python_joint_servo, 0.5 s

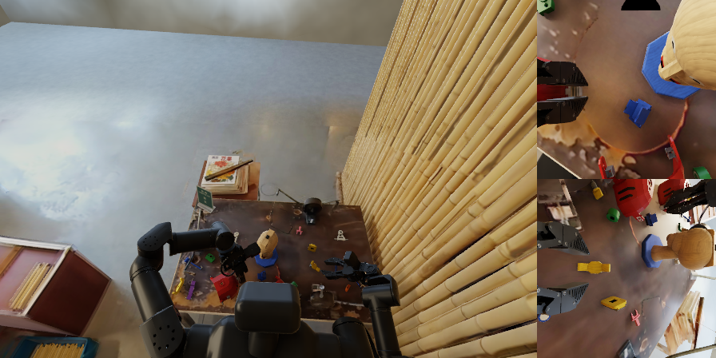R joints 14 -34 -15 -111 3 24 74, 405 -278 59, 33 65 -68, 89 -45 0, 46. L joints -89 40 -105 -106 115 69 33, 341 124 40, 1 0 -100, -84 -54 0, 17. Camera -99 -3 1261, 66 1 -75, 5 -100 2
right.servo_j([0.253, -0.585, -0.256, -1.931, 0.044, 0.421, 1.295])
right.gripper.move(0.046)
left.servo_j([-1.550, 0.700, -1.839, -1.847, 2.013, 1.203, 0.578])
left.gripper.move(0.017)

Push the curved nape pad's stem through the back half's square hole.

right.servo_j([0.217, -0.554, -0.178, -1.910, 0.081, 0.441, 1.243])
right.gripper.move(0.045)
left.gripper.move(0.000)
